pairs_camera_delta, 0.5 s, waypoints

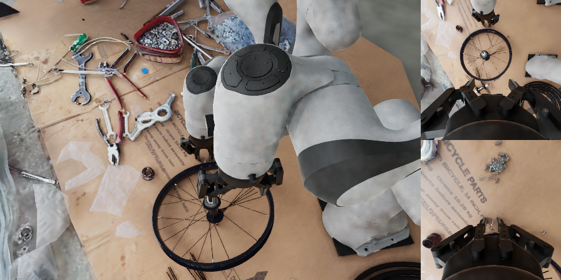R -18 46 974, 0 54 84, 100 0 0, 26. L 51 101 607, 1 53 85, 99 -15 8, 85. Camera 861, 0 -55 -84

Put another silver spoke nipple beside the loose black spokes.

R: position x=+1 y=+2 z=+0 rotation rx=-0.3 ry=+0.1 rz=+0.8 grip=-1
